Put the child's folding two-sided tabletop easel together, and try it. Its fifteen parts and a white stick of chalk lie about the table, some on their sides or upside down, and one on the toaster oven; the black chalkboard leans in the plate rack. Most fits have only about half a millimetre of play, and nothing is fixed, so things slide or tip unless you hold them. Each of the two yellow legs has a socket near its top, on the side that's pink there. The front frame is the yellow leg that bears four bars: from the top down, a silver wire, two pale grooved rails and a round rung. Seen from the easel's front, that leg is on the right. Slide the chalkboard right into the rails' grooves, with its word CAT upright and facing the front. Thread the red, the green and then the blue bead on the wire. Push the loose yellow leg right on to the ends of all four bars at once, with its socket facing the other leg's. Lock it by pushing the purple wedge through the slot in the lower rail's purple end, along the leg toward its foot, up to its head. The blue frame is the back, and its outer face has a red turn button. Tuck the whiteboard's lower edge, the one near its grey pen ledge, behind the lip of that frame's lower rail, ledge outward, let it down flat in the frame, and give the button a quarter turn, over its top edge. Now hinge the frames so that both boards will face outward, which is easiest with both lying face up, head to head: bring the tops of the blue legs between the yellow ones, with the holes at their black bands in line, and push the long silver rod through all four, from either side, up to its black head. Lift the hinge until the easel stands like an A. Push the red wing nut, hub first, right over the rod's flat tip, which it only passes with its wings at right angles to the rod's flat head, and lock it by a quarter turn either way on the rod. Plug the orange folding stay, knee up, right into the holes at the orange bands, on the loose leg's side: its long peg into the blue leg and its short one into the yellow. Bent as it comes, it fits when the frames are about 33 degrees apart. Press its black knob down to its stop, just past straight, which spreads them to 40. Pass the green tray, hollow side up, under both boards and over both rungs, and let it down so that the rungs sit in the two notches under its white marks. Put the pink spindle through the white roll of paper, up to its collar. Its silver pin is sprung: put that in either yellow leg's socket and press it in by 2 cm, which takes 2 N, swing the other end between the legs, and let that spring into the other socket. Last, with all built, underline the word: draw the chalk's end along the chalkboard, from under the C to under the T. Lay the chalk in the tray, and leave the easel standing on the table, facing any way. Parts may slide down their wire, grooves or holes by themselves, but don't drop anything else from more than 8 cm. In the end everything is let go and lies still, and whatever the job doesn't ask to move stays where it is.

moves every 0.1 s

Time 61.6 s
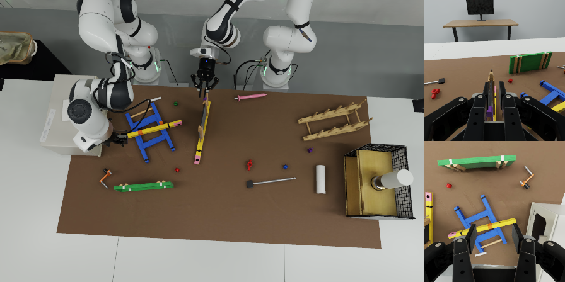C575 R403779322499600497400499498053e399726443 L487797384485526405401501516017e584735506

R525533502493506502495 L510486520
R527536503492507502500 L512486520
R520528506494506502500 L511489515
R519529506493506503500 L518489514501497501534
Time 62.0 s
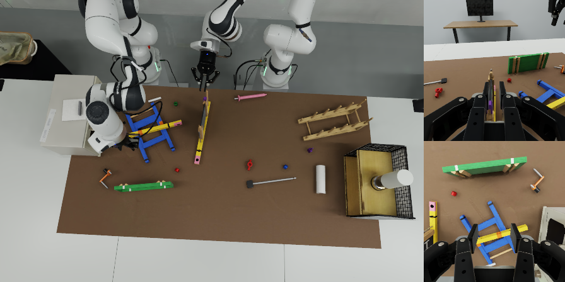C575 R412788321499600491400499503051e401725446 L488794390485526405401501516017e591736510

R519531504492507503500 L525488514502493502534
R522535503491508504500 L530487515503491502533
R517528505493506503500 L524489512502494502520
R518529505493506503500 L530494503503492502507
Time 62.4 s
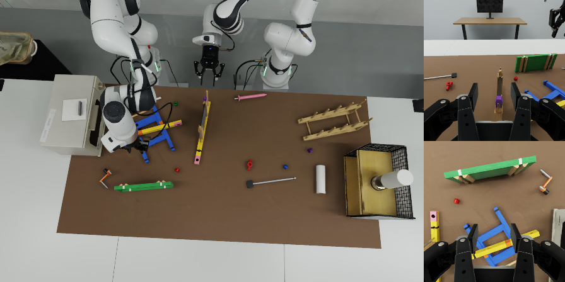C575 R419798320497599485400498509051e402724448 L494790394492529405400499508051e597737511

R519530503493506503500 L539499493504489503500
R522534502492507503500 L547503486506487503500
R518528503493506503500 L537502488504490503500
R519529502493506503500 L536504486504490503500
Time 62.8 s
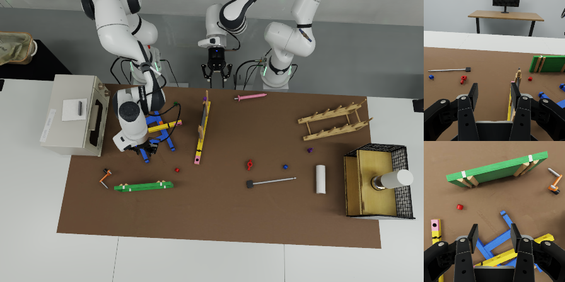C575 R425807320494598479401497515051e403724448 L505791391504534406400497495051e601738512

R520531501492506503500 L538506484504489503500
R524535499491507502500 L543507480505488504500
R519529500493505502500 L534505484504491503500
R520531499494506502500 L534506481504490503500
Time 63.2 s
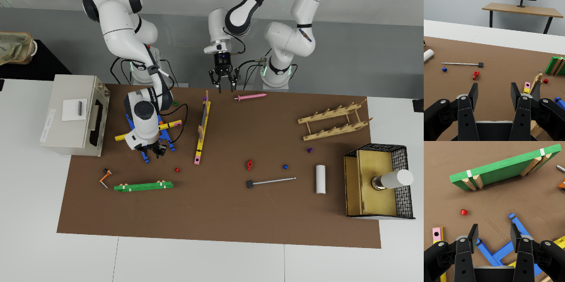C575 R432816319491596473402497521051e405725447 L516794386513539409401495484051e601738511

R521532497493506502500 L536508478504489503500
R525536495492507502500 L540510474505487504500
R521530497494505501500 L531508478504490503500
R523532497494505501500 L530510476504489503500
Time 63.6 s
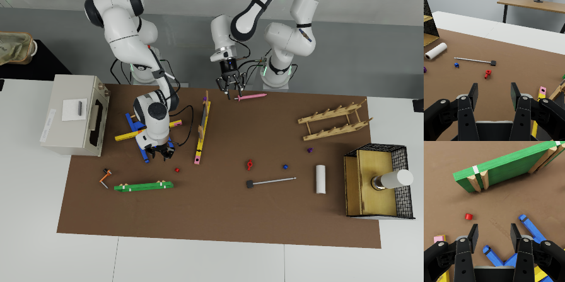C575 R439825318488594468404496527051e406726444 L526796381523544413404494472051e599737511

R523533496493506501500 L530512473505488504500
R526537495491507501500 L534515469506486504500
R522530497493505500500 L526512474505489504500
R523532497494505500500 L524513473505488504500
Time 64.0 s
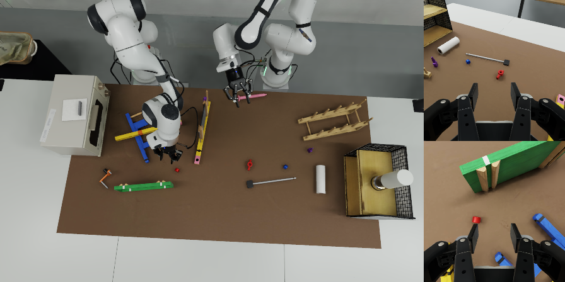C575 R446834317485592463405497532051e409728439 L536801374532549419408495460051e595735508

R523532496493505501500 L523514471505487505500
R525535494492506501500 L526515466505485506500
R521528495494505501500 L520512471504487505500
R519525494495504500500 L520514470504487505500
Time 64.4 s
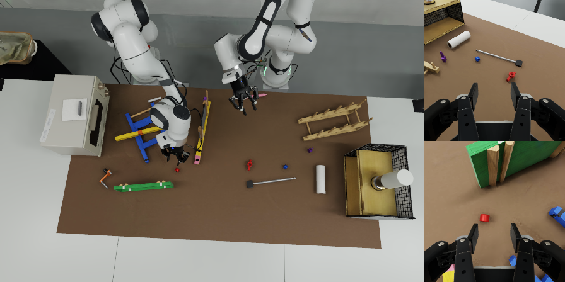C575 R452843318482589459407498537051e411731434 L543805367540553425413495450051e590732502

R517521492494504500500 L521515468504486505500
R517520490494504500500 L524517464504485505500
R513516492495503500500 L518513469503488505500
R509511493496502500500 L519515467503488505500
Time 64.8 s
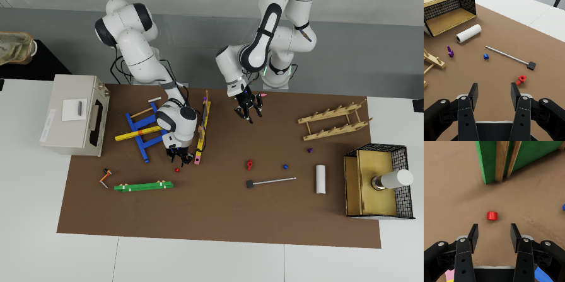C575 R456849317480588456409499541051e414733430 L551811360547559435421496439051e585728492

R505505493 L520516466503488504500
R503501494 L524518462503487504500
R502500495 L519514467501490503500
R502500496 L519517465501490503500
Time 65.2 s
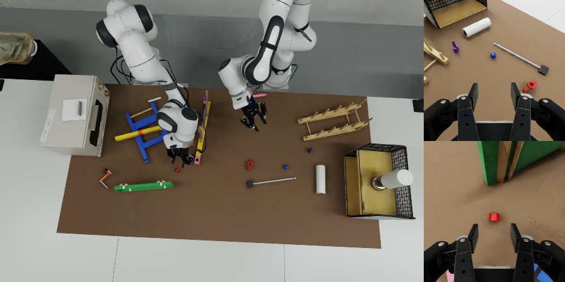C575 R457849316479587455409500541051e415734430 L557816353552564444429497430051e582725481

R502502497 L521519464501490502500
R502502498 L524521461501490502500
R501502499 L519517466500492502500
L520519465499492502500
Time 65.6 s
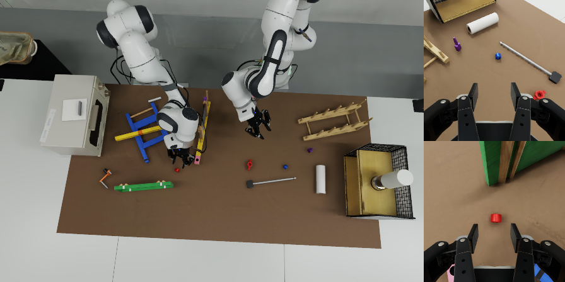C575 R457850315479586454409500541051e415734429 L563822347555567451435499424051e581724470

L521521464499492502500
L524524462499492501500
L519519468499494501500
L520522467499495501500
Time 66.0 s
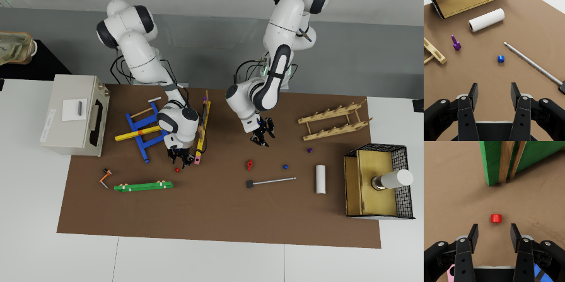C575 R457850315479586454409500541051e415734429 L570830339558569458440501420051e582724457

L521524466498495501500
L524527464498494501500
L519522469498495501500
L520525468498496501500
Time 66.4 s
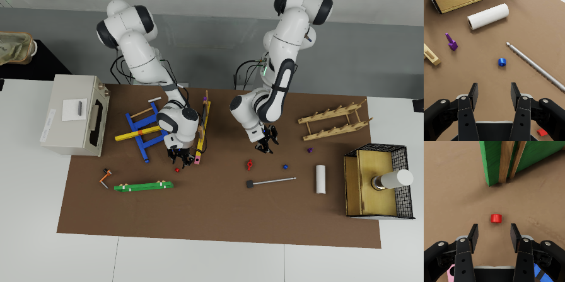C575 R457850315479586454409500541051e415734429 L576838333559571462444502417051e585725446

L520525468498497501500
L520525468497497501500
L519523470497497501500
L513516475497498501500
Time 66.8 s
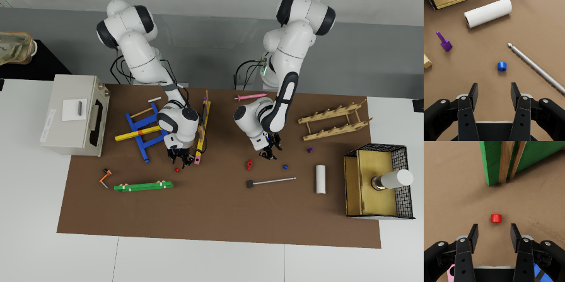C575 R457850315479586454409500541051e415734429 L581844328560571464447503415051e587728437

L510513477496499501500
L509510479496499500500
L509509480496499500500
L509508481496500500500
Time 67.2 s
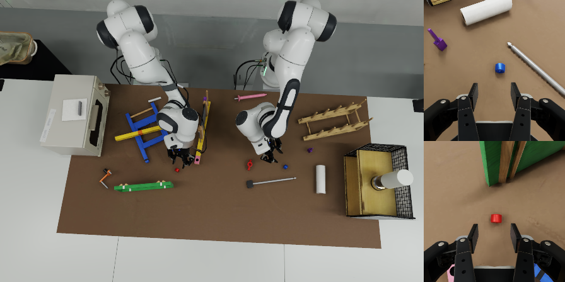C575 R457850315479586454409500541051e415734429 L583849325560572466448503415051e588730431

L509507482496500500500
L509506483496500500500
L509506483496499500500
L509506483495499500500
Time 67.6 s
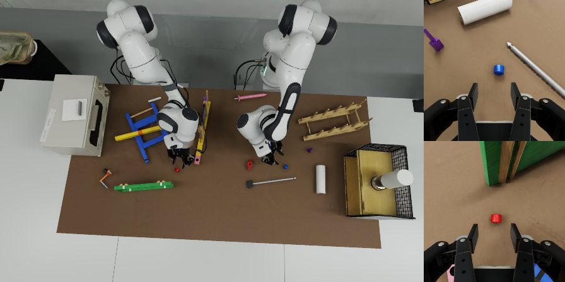C575 R457850315479586454409500541051e415734429 L585851323561572467449504414051e589731428

L508505484495500500500
L507503486496500500500
L505500488496500500500
L505498488496500500500
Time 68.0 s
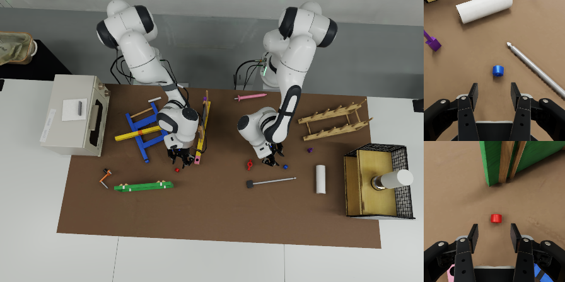C575 R457850315479586454409500541051e415734429 L585853322561572467449503414051e589732427

L505497489496500500500
L505498490496500500500
L504499491496500500500
L502501494
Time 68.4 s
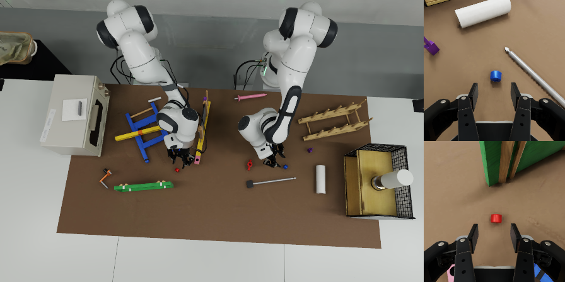C575 R457850315479586454409500541051e415734429 L587852320562571465449501414051e590732426

L500501497
L498501498
L498500499
hold
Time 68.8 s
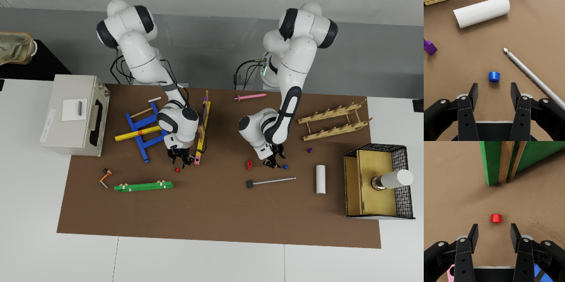C575 R457850315479586454409500541051e415734429 L587852319561570464449500414051e590733426

hold
hold
hold
R498510496501502500500
R496518492501504500500
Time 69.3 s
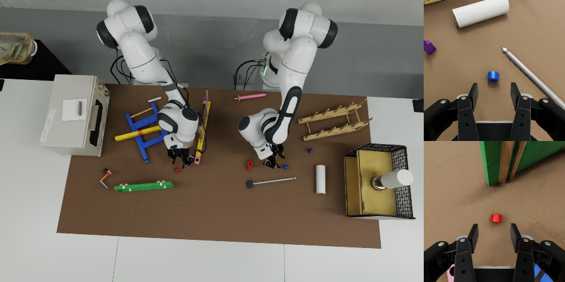C575 R457850315479586454409500542051e415735429 L586852319561571464449500414051e590733426

R495520491501504500500
R495522487500504500500
R497521484
R499519483
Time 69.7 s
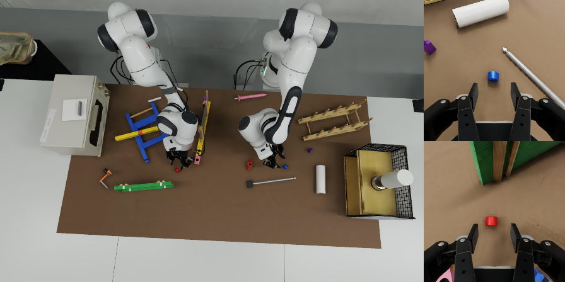C575 R454856314477587456410499544051e416737426 L586852319561571464449500414051e590733426

R500516484
R502515487
R503514489
R503511490
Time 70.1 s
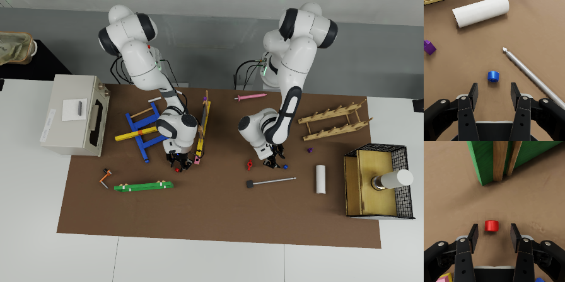C575 R454859312477587456410499545051e416738424 L586852319561571464449500414051e590733426

R503510491
R503510492
R503511492
R504512493
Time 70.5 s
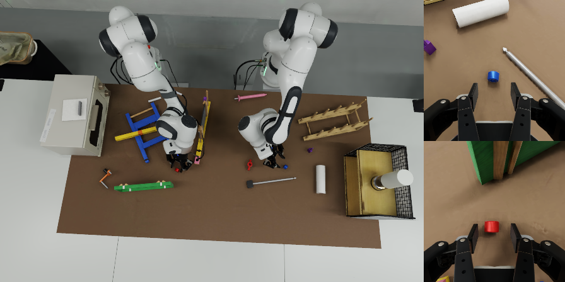C575 R454861312477587456410499545051e416739423 L586852319561571464449500414051e590733426

R504510493
R504508493
R504506492
R503505493
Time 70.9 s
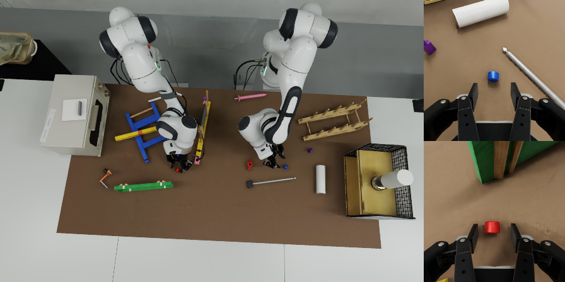C575 R454862312477587456411500545051e417740422 L586852319561571464449500414051e590733426

R503505494
R502505496
R501505498
R501505499
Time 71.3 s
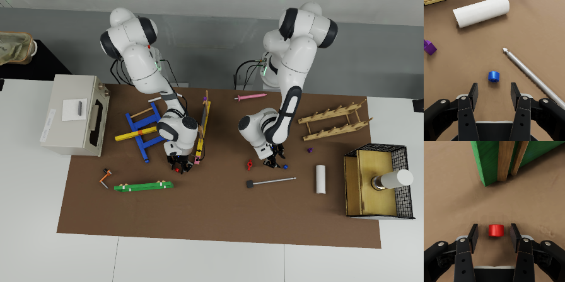C575 R455862310477586455411500545051e417741421 L586852319561571464449500414051e590732426

R500505500
R500505501
R500505501
R500505501
R500505501
R500505501
R500505501
R500505501
R500500501
R500496502
R500496502
R500496502
R500496502
R500496502
R500496502
R500496502
R500496502
R500496502
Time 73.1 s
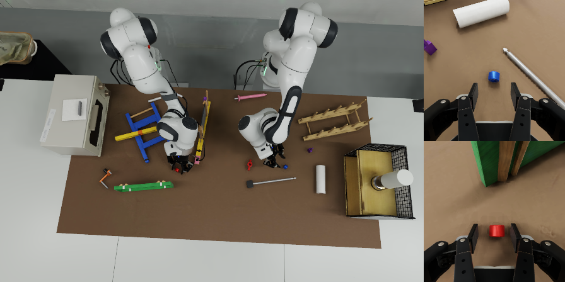C575 R455862310478586455411501545051e417741421 L586852319561571464449500414051e590732426

R499496502
R499496501
R498496501
R497496501
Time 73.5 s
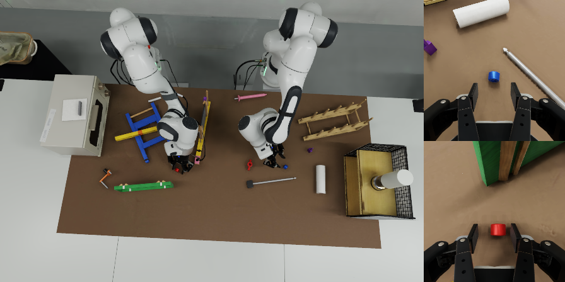C575 R455861310478587455411501545051e417741421 L586852319561571464449500414051e590732426

R497497501
R497498501
R498499501
R499500501
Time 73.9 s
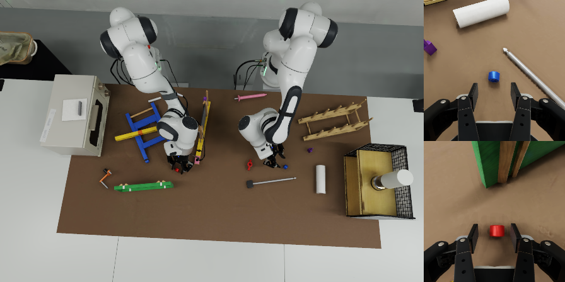C575 R455860310477586455411500545051e417740422 L586852319561571464449500414051e590732426

R499501502
R499501502
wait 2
R500501501501500500460
R500500501500500500460
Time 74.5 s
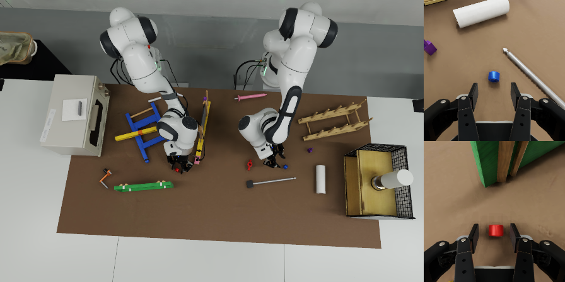C575 R455861310477587456411500545042e417740422 L586852319561571464449500414051e590732426

R500500500500500500460
R500500500500500500466
R500500500500500500479
R500500500500500500479
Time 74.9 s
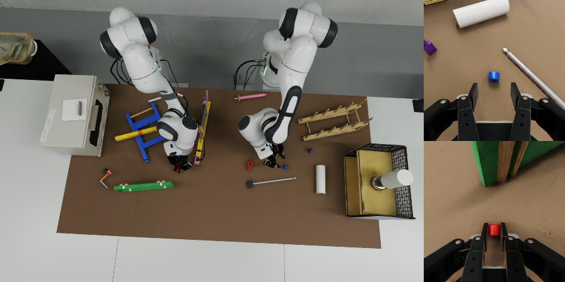C575 R455861310477587456411500545021e417740422 L586852319561571464449500414051e590732426

R500500500500500500479
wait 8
R500487500
R500474500
R501462503501500499490
R501454507502500499490
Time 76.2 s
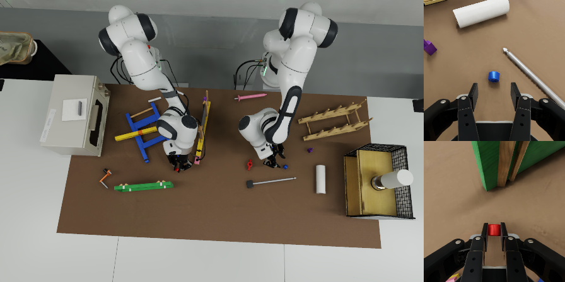C575 R455856310478587456411500545021e416738423 L586852319561571464449500414051e590732426

R504448523508501495490
R507445537513501492490
R509442547516501490490
R510440550517501489490
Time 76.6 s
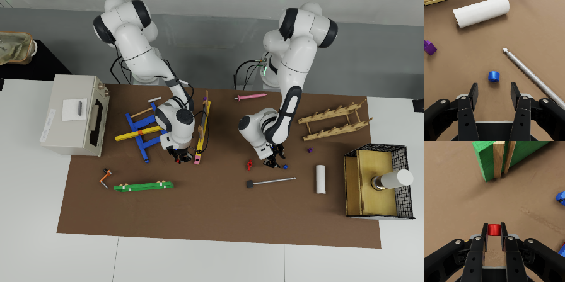C575 R458840318484593467412501547021e413732433 L586852319561571464449500414051e590732426

R510439549517502488490
R511439546518502488490
R514437537519502488490
R518434526519502487490
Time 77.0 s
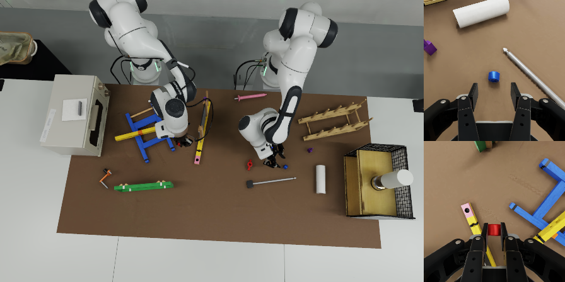C575 R462819337497599490413502550021e410726445 L586852319561571464449500414051e590732426

R523441511520503486490
R527449500521503485490
R529464493522503485490
R531476489522503484490
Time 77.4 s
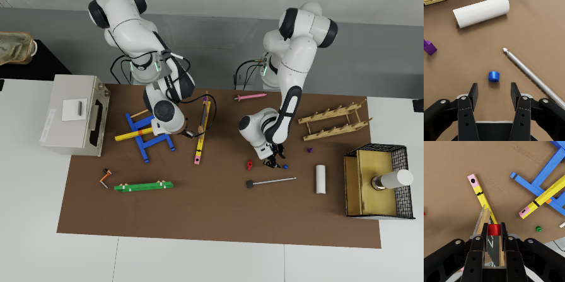C575 R469802344511599511415504552021e409727443 L586852319561571464449500414051e590732426

R532487487523504484490
R531492488523504485490
R530495489523504485490
R528496491523505485490
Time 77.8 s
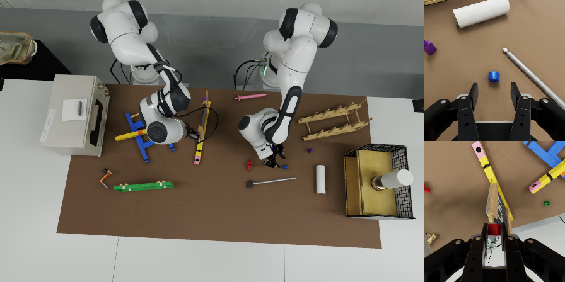C575 R477798346525592530416505554021e410732432 L586852319561571464449500414051e590732426

R524499492523505486490
R521502493524506486490
R516507494524507487490
R512512494525507488490
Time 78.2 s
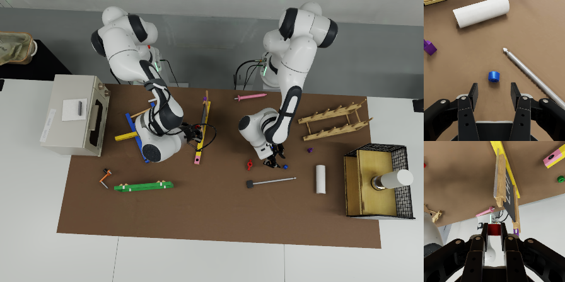C575 R484798349541575552418506557021e409739421 L586852319561571464449500414051e590732426

R506518495525507488490
R502520495523507489490
R500518493518506493490
R499517493513504496490
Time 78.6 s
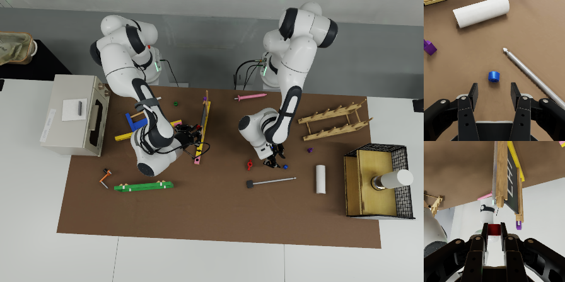C575 R484803350552557564421504561021e406745413 L586852319561571464449500414051e590732426

R500515493508503499490
R500513493506503500490
R500513493504503501490
R498514493504503501490
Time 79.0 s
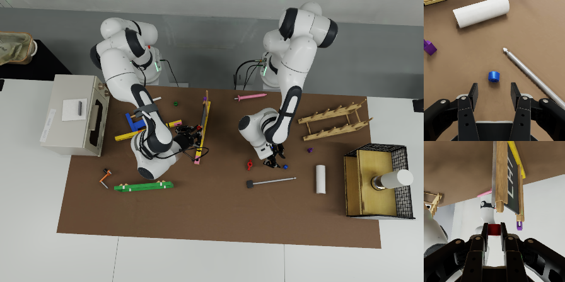C575 R485805350553552566421503561021e405747411 L586852319561571464449500414051e590732426

R497515493504503501490
R497517493505503500490
R497515493504503500490
R497513494503502501490
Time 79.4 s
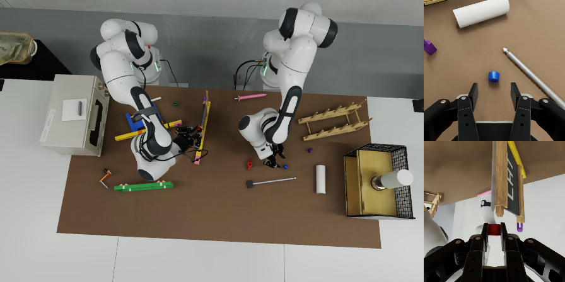C575 R485807350554550567421502562021e405748410 L586852319561571464449500414051e590732426

R498510494502502501490
R498508494502502502490
R498507494502502502490
R498508494502502502490
R498507494502502502490
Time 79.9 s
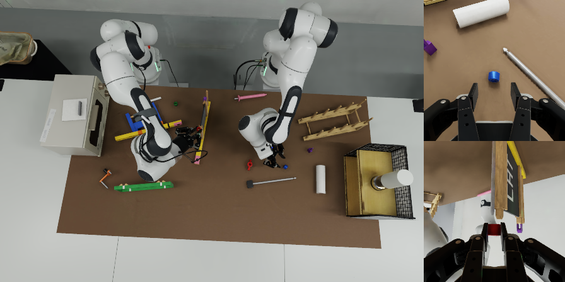C575 R484808350555549568421502562021e405749410 L586852319561571464449500414051e590732426

R498506494501502502490
R499504495
R501501495
R501500496
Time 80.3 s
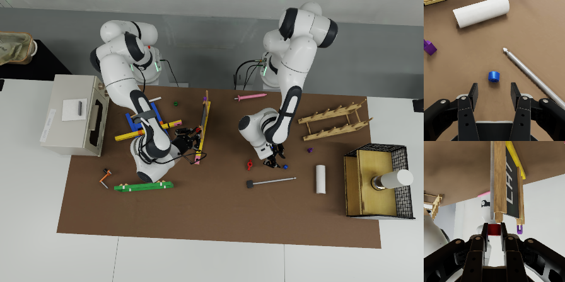C575 R484810349555548568422501563021e404750409 L586852319561571464449500414051e590732426

R501500497
R501501499
R501502500
R501502500
R501502500
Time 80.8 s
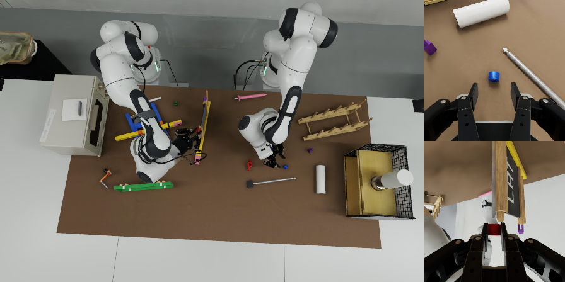C575 R484809349555549567423500563021e404750409 L586852319561571464449500414051e590732426

R500502500
R500502500
hold
hold
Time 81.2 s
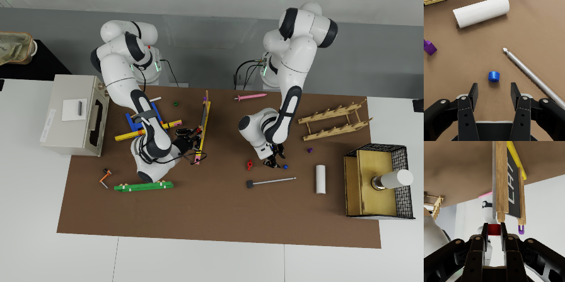C575 R484810349555550567423500563021e405750409 L586852319561571464449500414051e590732426

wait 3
R499502500
R499505500
R499506500
R500508500
R500508501
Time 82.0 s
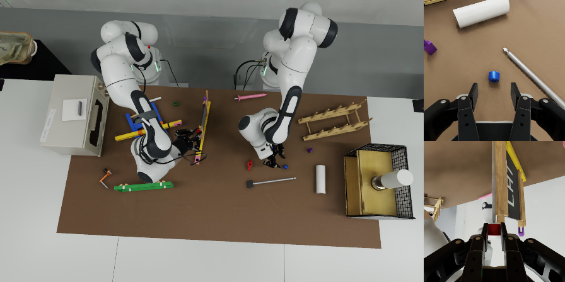C575 R484811348555550567423500563021e405750408 L586852320561571464449500414051e590732426

R500508501
R500508502
R500509502
R499511501
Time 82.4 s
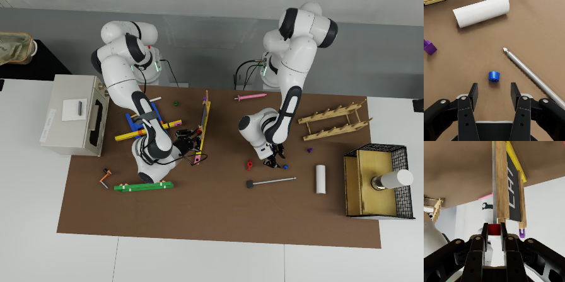C575 R484812348555550567423499563021e405751408 L586852320561571464449500414051e590732426

R498513501
R498515501
R498513501
R498509501
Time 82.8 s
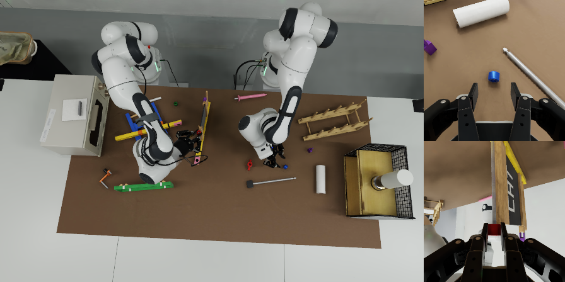C575 R484815348554550568423498564021e405752407 L586852319561571464449500414051e590732426

R498506502
R498504502
R498503502
R498503502
